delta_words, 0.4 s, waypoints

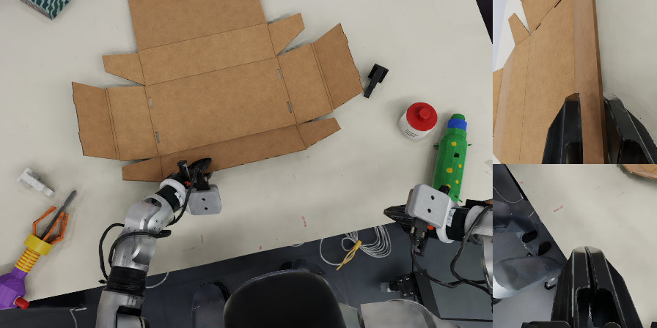R 237 803 146, -70 67 27, 37 0 93, 0. L -72 897 254, 56 47 68, 16 74 -65, 13. Camera 933, 0 96 27, 100 0 0

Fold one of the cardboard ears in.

R tipaway 0 L up 4 away 2 tipaway 0 close 9
